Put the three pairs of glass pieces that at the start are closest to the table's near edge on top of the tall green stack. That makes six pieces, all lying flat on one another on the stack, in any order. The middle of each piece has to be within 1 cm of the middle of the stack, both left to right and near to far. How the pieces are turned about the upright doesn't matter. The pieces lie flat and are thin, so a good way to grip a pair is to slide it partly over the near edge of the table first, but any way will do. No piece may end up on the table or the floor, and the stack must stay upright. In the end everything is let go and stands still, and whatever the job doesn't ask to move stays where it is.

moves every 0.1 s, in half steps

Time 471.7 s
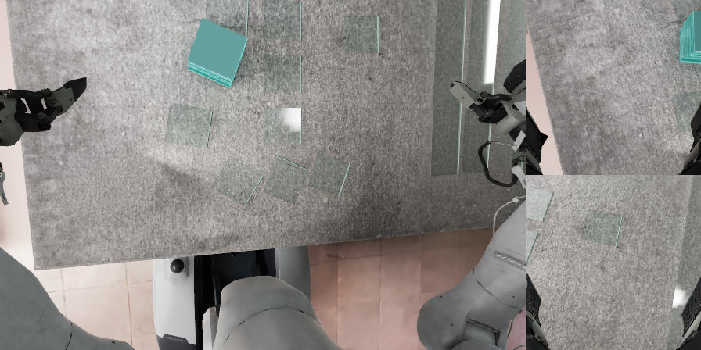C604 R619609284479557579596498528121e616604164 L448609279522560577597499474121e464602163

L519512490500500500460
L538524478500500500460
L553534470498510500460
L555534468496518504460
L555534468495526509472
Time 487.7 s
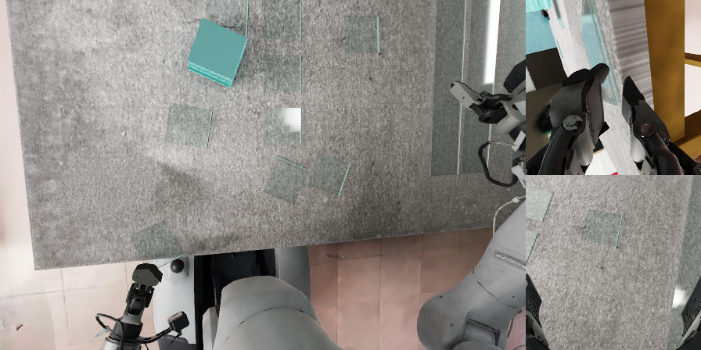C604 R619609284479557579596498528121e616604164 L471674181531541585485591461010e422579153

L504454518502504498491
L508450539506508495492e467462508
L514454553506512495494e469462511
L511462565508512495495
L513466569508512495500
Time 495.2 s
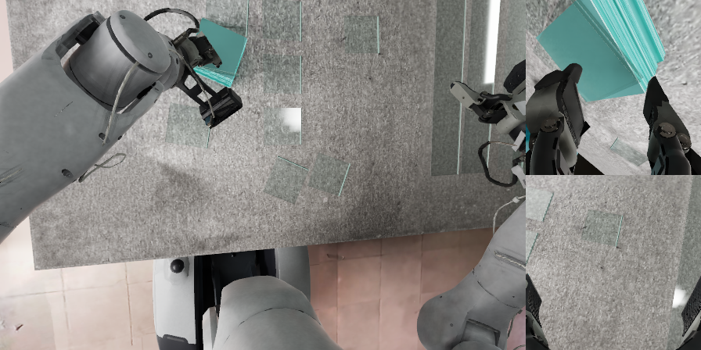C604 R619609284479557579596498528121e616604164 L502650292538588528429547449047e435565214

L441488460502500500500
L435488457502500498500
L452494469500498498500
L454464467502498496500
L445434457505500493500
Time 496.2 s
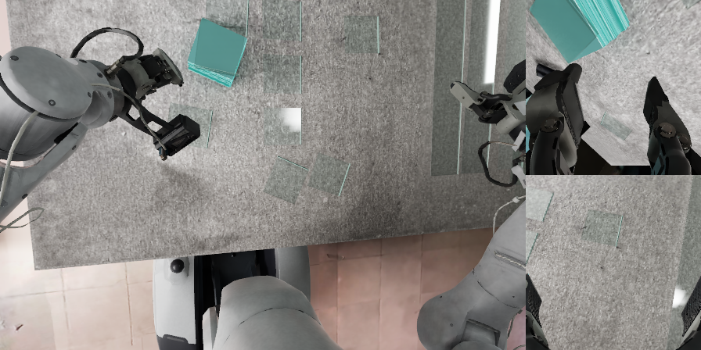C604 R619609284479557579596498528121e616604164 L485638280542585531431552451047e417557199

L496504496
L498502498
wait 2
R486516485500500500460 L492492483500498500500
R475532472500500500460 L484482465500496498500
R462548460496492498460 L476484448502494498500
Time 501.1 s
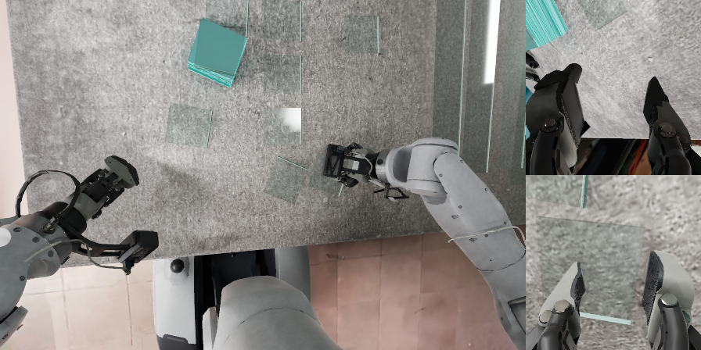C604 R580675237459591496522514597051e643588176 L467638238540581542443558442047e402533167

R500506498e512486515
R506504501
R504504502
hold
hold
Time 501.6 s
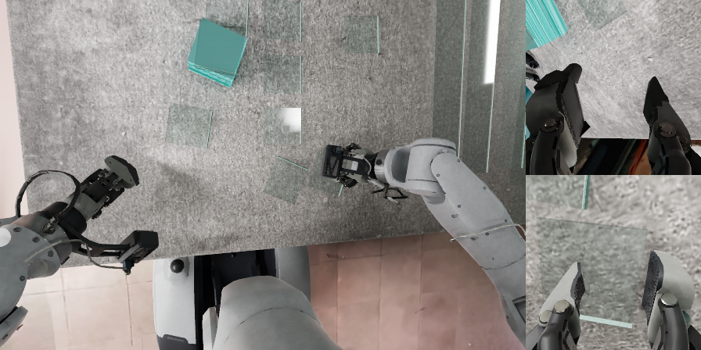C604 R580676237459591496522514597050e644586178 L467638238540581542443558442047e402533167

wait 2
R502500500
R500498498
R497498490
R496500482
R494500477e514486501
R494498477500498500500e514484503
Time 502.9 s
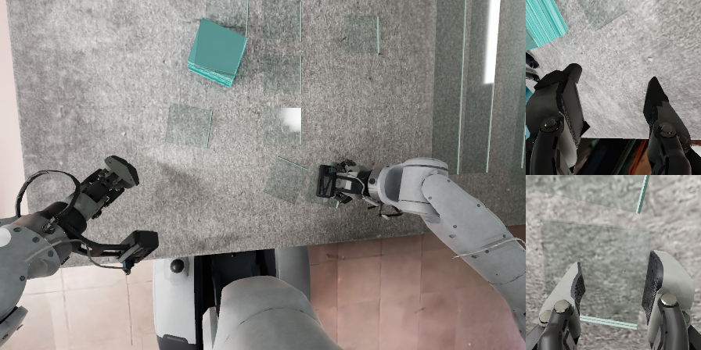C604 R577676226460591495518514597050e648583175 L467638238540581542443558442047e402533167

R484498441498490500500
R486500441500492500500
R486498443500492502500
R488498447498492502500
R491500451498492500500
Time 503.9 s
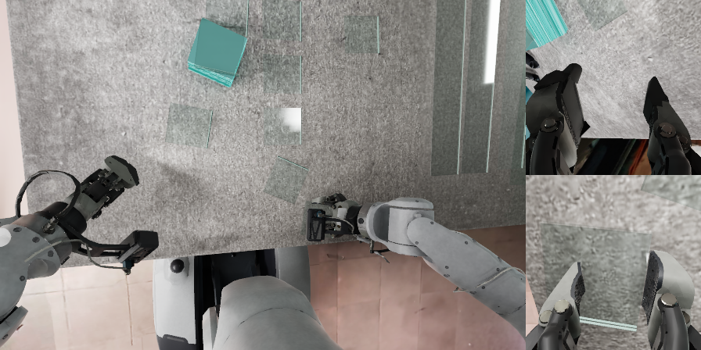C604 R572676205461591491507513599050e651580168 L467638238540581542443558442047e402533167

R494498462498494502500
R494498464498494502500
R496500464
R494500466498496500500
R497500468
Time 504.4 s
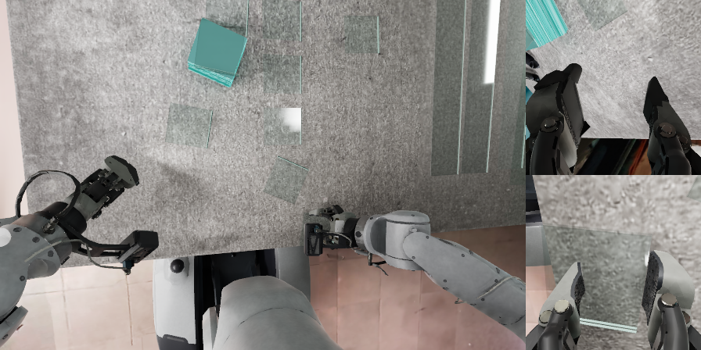C604 R571676198460591489504513599050e652578166 L467638238540581542443558442047e402533167

R498500480
R500500482498496500500
R500500480
R500500482
R499500490
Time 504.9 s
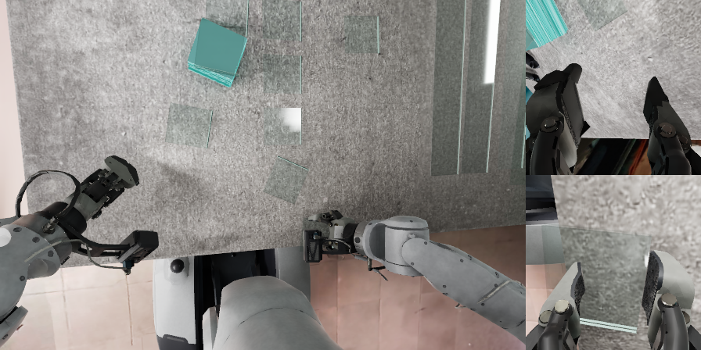C604 R571676195460591488502514599050e653578165 L467638238540581542443558442047e402533167

R500498498
R500490498
R500482498
R500486500
R500492502
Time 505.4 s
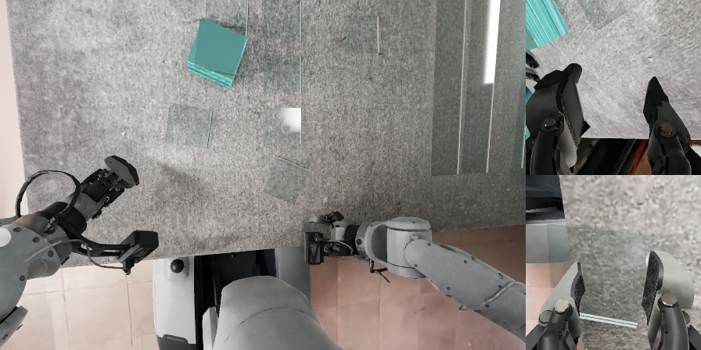C604 R571674194461591487501515599050e654576165 L467638238540581542443558442047e402533167

hold
hold
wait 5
R517496490516496500500
R534494480530490501500
R544492461532486501500
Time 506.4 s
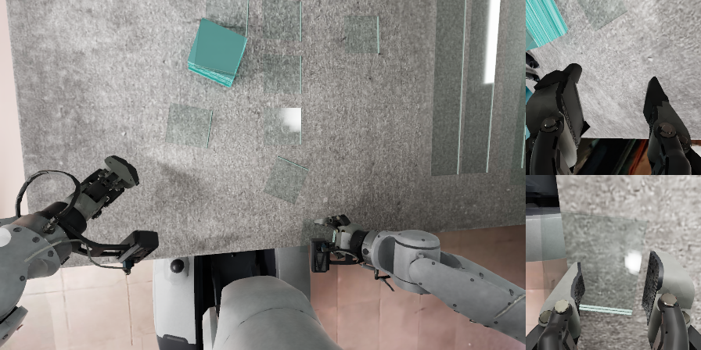C604 R574672194460592500498499600050e657570163 L467638238540581542443558442047e402533167

R546492455532486501500
R543494451532486501494
R541498447530488501494
R537502448530488501492
R537504448532486501495
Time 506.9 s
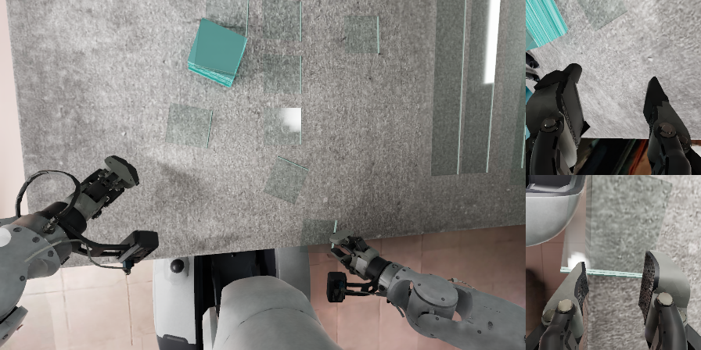C604 R583671187457586526488466593043e663557161 L467638238540581542443558442047e402533167

R535508448532486501493
R535512446530488501495
R525516453530488501493
R516520458530488501495
R503524470532488503493
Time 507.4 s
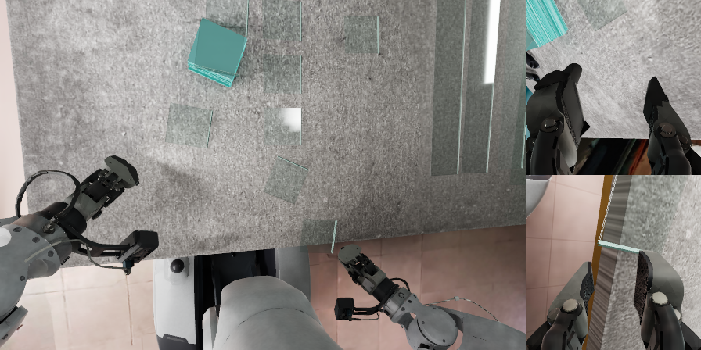C604 R589673180453575545480441578035e662558157 L467638238540581542443558442047e402533167

R497526476532488503495
R489524487532490501500
R485522494534490500500
R480516502532490503500
R483514506524492501500
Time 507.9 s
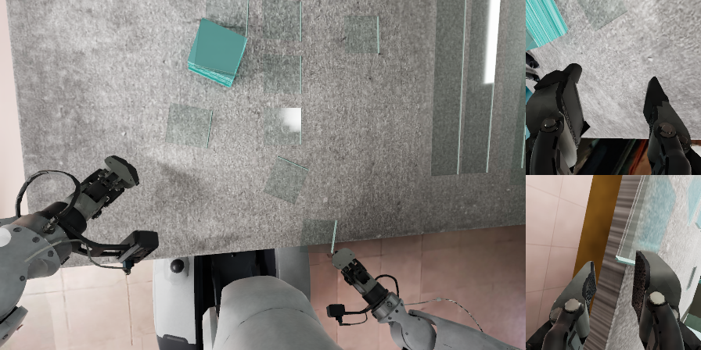C604 R587677178445557561474419552031e656569149 L467638238540581542443558442047e402533167

R485510512520494502500
R491506509514496501500e484518482
R493504507512496501500e484516482
R489500507516496500500
R487502507518496500500
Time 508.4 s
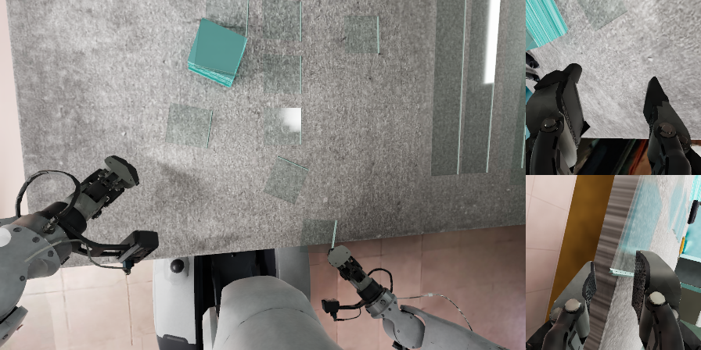C604 R584677181442547567473412538031e651574145 L467638238540581542443558442047e402533167

R489502507516496502500
R492502505510496501500
R498502504
hold
hold
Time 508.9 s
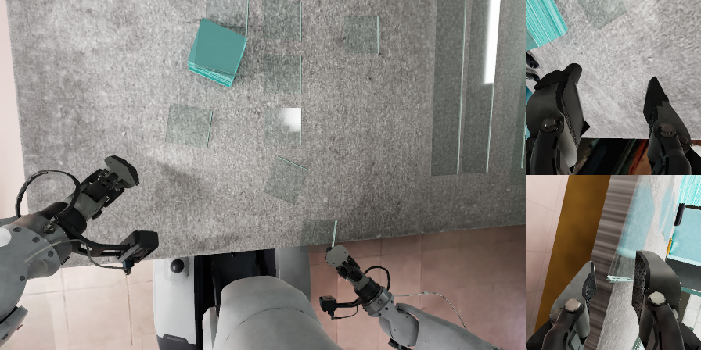C604 R583677181440542568473409532031e649576144 L467638238540581542443558442047e402533167

hold
R500502500500500500481
R498502500500500500481
R498498500500500500475
R498496500500500500485
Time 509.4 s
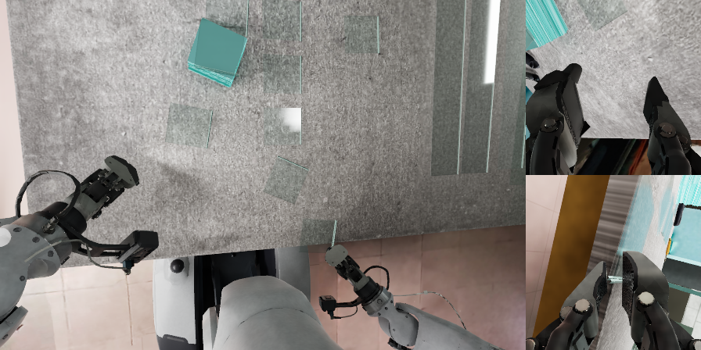C604 R583677182440542569473409532012e649576144 L467638238540581542443558442047e402533167

R502488500500500500488
R502480500498500500489
R502464504500498500489
R501450506
R499426524502494504491
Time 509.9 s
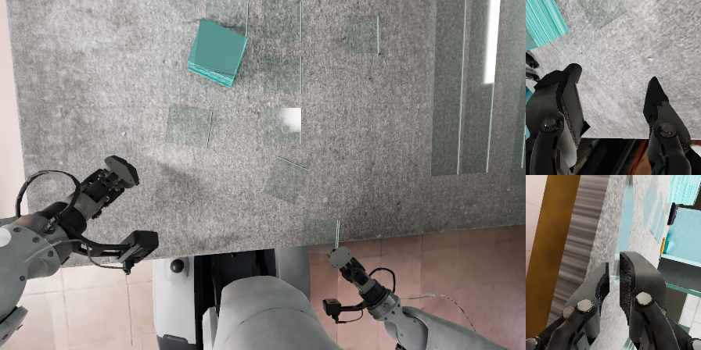C604 R582668183439541568473409531007e654570146 L467638238540581542443558442047e402533167

R494410541503492506493
R488410562504492504495
R481414570505492506496
R474424581505492508500
R471432588507492505496
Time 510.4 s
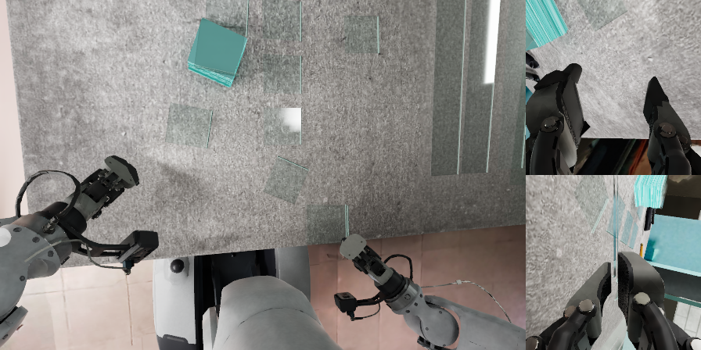C604 R578649199434536565476407527005e662559156 L467638238540581542443558442047e402533167

R470444582506492503496
R473456571504494504496
R475464565504494504496
R471466565505494506496
R471468567505496506496
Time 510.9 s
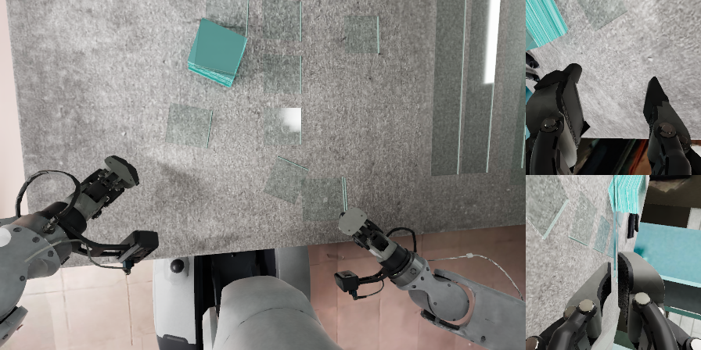C604 R572640216429533563477406523005e663557161 L467638238540581542443558442047e402533167

R471470567505496506496
R467470568505496506496
R465472570504496504496
R465472570505496506496
R465474570505496506496
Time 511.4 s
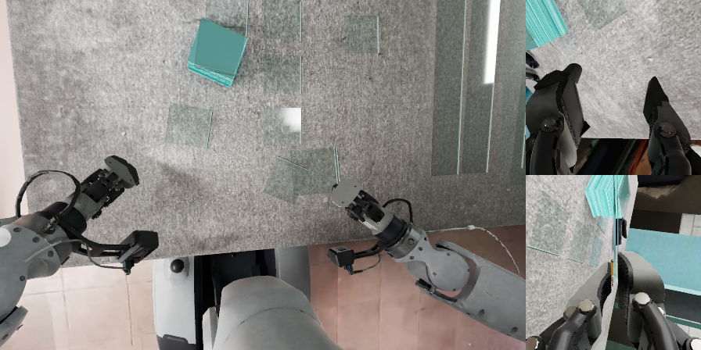C604 R564635232426529560479404521005e661562163 L467638238540581542443558442047e402533167

R465480570505496506496
R463480568507496505496
R463482568507496505496
R463482570505496506496
R463484570505496506496
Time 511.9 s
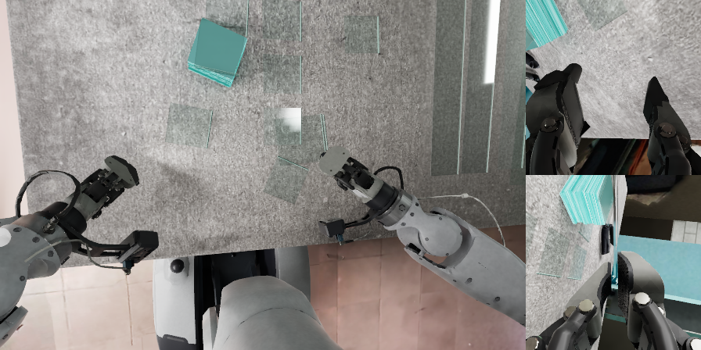C604 R555632248423525558481403517005e655573167 L467638238540581542443558442047e402533167

R461486570505496506496
R459488569502496504496
R459488567504496504496
R457490567505496506496
R455496565503494506496
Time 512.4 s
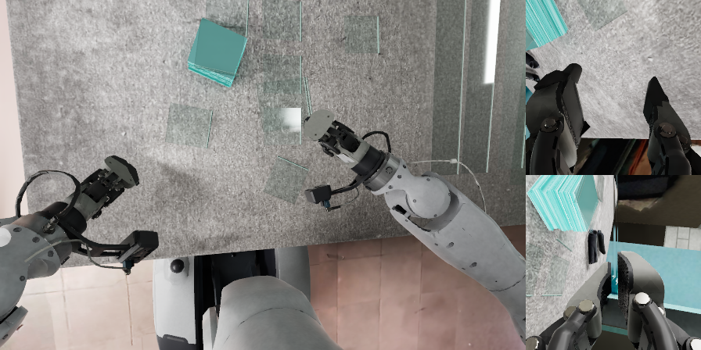C604 R547631263420522556483402514005e647583174 L467638238540581542443558442047e402533167

R454496563503494506496
R454498563505496506496e444540540
R454502563505496506496
R454504563503496506496
R452508561502496504496
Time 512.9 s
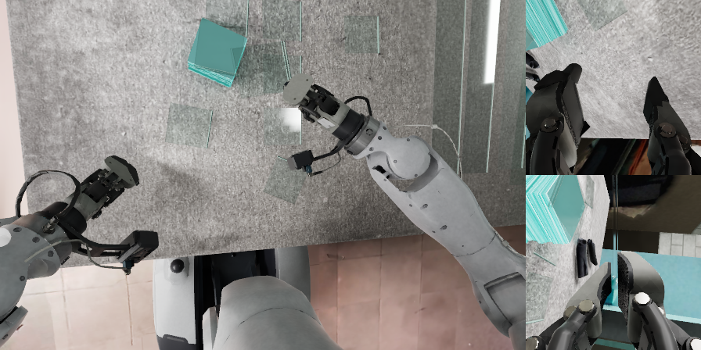C604 R537632279417518553486402511005e634592185 L467638238540581542443558442047e402533167

R450514558502494504496
R449518554505494506496
R455530547505494506496
R459538532502494504496
R468534523502496502496
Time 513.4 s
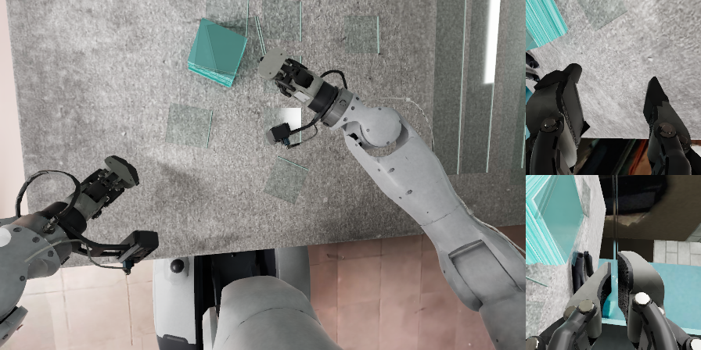C604 R526639291414514550489401507005e618596197 L467638238540581542443558442047e402533167

R479530512502496504496
R486530503
R490530499
R490516499500498502496
R492512499
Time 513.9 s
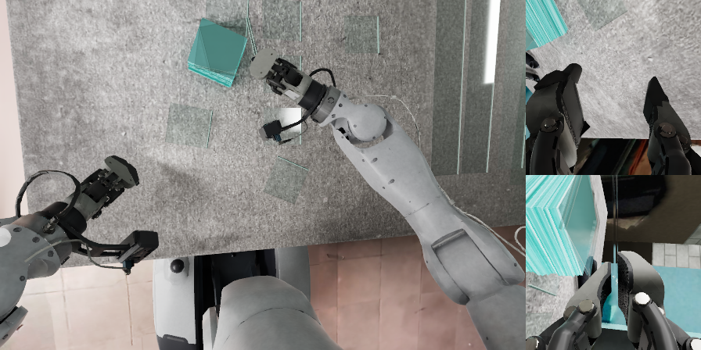C604 R524645292413512549490401506005e610596201 L467638238540581542443558442047e402533167

R496512498
R496514496
R496510496
R496510496
R496512498
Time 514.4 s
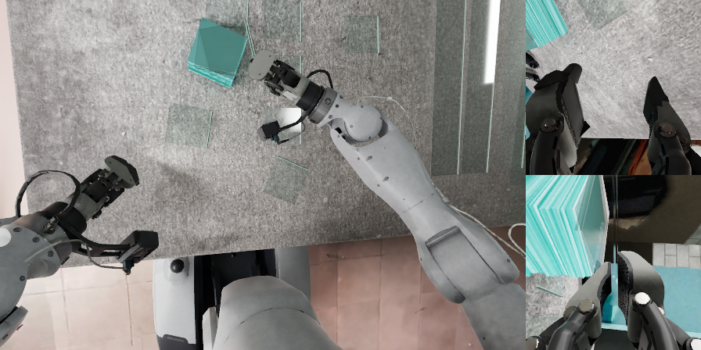C604 R524649292413511549490401506005e608596202 L467638238540581542443558442047e402533167

R496510498
R496504498
R496498498
R498498498
R498498498
R498498498
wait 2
R498502500
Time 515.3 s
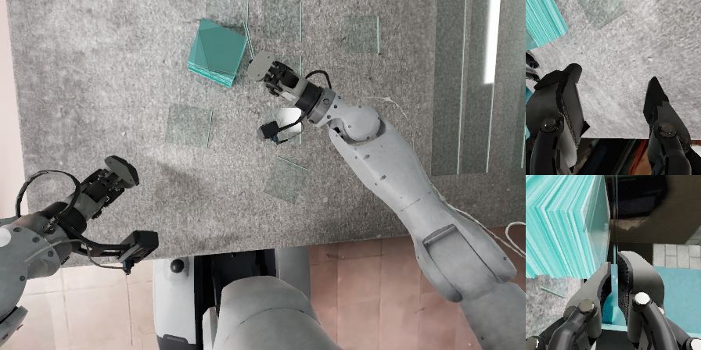C604 R524650292413511548491401506004e607596202 L467638238540581542443558442047e402533167

R496504500
R496504502492498485514
R496504502485498471509
R498496504485500467510
R500500502484500465500
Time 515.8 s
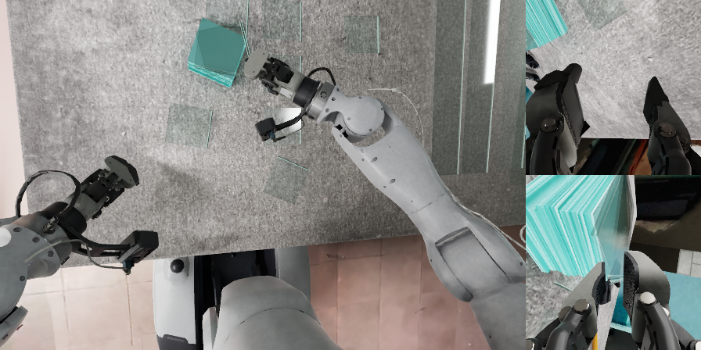C604 R523652292417533545472406518015e612594203 L467638238540581542443558442047e402533167

R498496502485498467507
R496490504487498471506
R497488506487500471508
R497490506487500471505
R495490507489500473507
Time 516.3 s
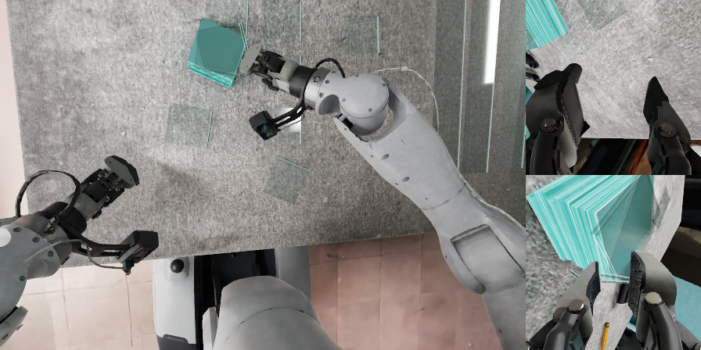C604 R522652292428558539450418529024e614591207 L467638238540581542443558442047e402533167

R491490507489500473505
R489492507487498473509
R487490509487498473507
R489494509487500473510
R487494507487500473507
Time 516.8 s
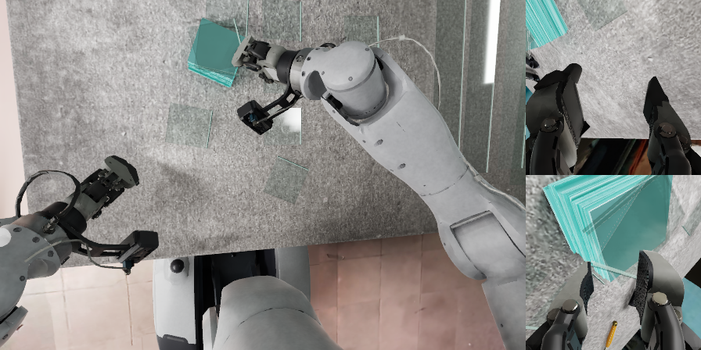C604 R521651293447580529431439539037e607585217 L467638238540581542443558442047e402533167

R489496507487500473509
R491496507487498475506
R504496500492498483506
R519494492497500488500
R546492479500500496500
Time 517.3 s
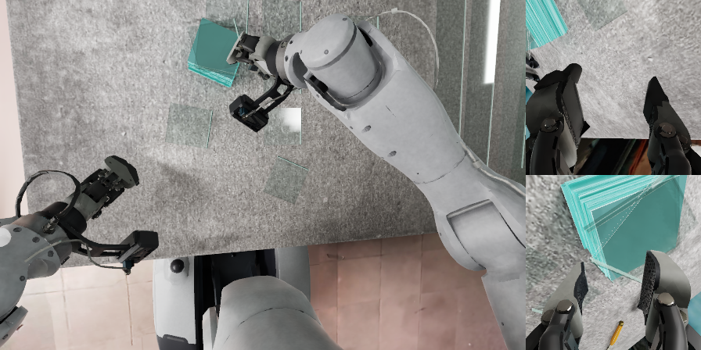C604 R521650293459589522423454543045e600580222 L467638238540581542443558442047e402533167

R563486471502500502500e585500483
R571486470502502504500e594496478
R556494480
R556464478502502502500
R563434467503502506500
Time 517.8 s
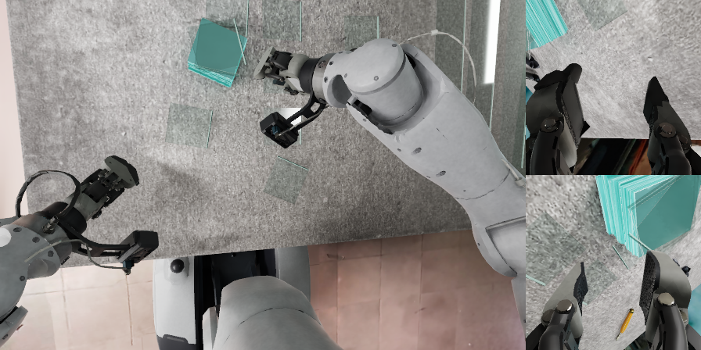C604 R533645286456587522424451542046e617580218 L467638238540581542443558442047e402533167

R550448483505502506500
R528486497e532486495
R508504499e508490503
R506502501
R506500503
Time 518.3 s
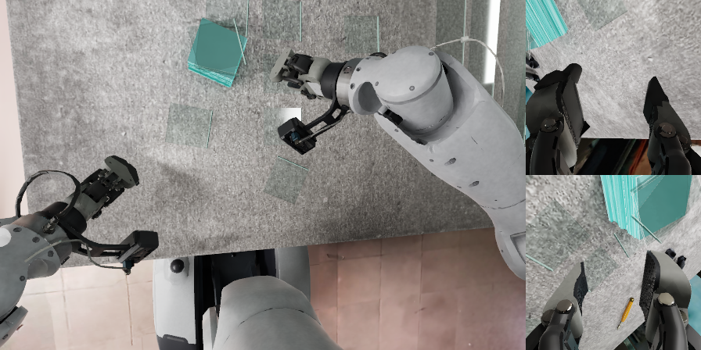C604 R538638284454585524425448542046e626578215 L467638238540581542443558442047e402533167

R504500502
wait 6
R504504477
R507506455
R509518435493496495500
R511526430487494491500e529462511
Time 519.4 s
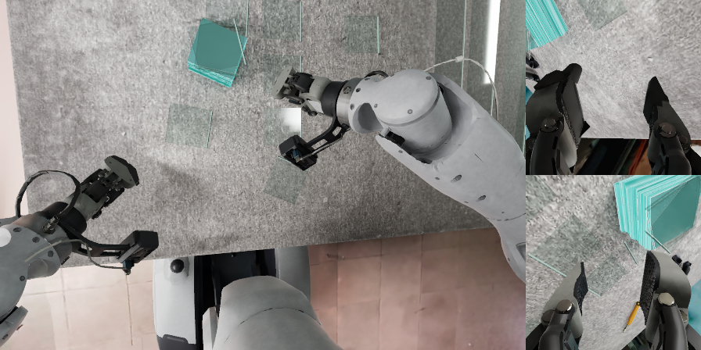C604 R540640274456587521424451543046e630576214 L467638238540581542443558442047e402533167

R515530432482492484500
R516530438480490482500
R516530440478488480500
R514530440478488480500e481434550
R514532442480488480500
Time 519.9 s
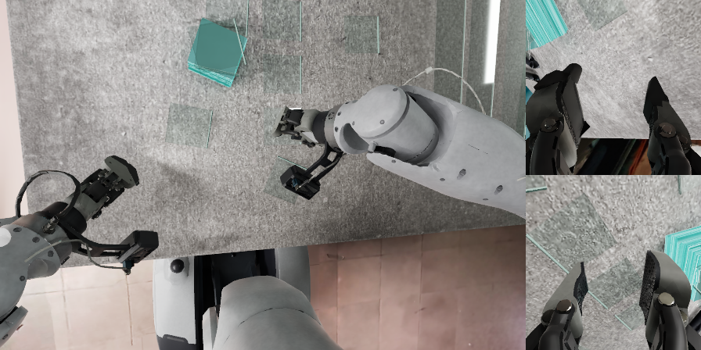C604 R543648256468595499415472544046e629563223 L467638238540581542443558442047e402533167

R512532442480488480500
R510536439476488480500e454456541
R510536441476488480500
R510538445478488480500
R510540441478488482500
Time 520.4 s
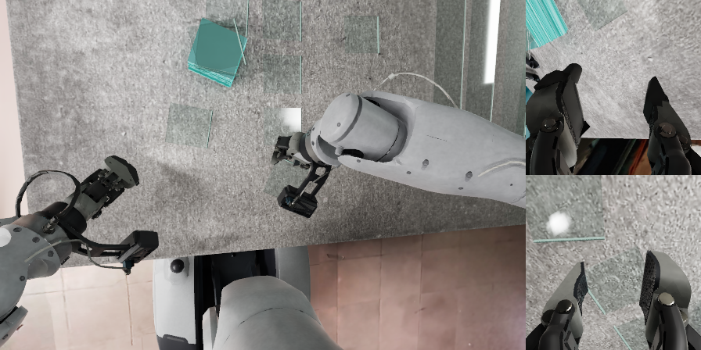C604 R546656242483596478409493541046e620555231 L467638238540581542443558442047e402533167

R510544443478488482500
R509544449478488482500e426492522
R505530469485492488500e437488517
R502528482491494491500
R502528484493494493500
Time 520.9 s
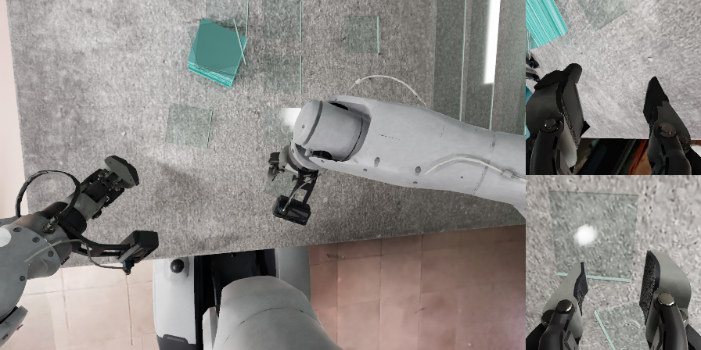C604 R548665231497592462406511533046e605554235 L467638238540581542443558442047e402533167

R502530480491494493500
R501518486494498497500e456488507
R499516494e461482508
R504516502
R502518498
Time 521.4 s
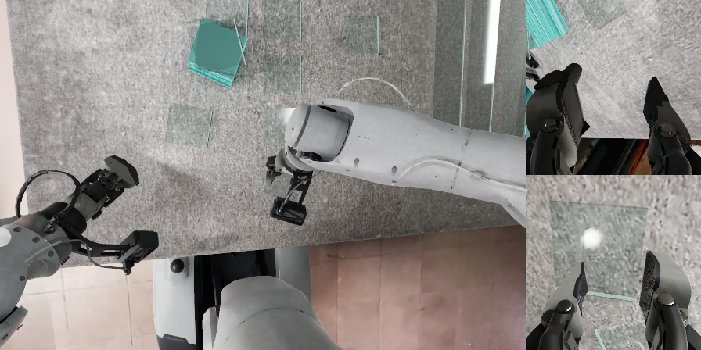C604 R549670229500591459406514531046e597553236 L467638238540581542443558442047e402533167

R497516494
R498516496e466488504
R498516498e460484504
R504514504
R500506502
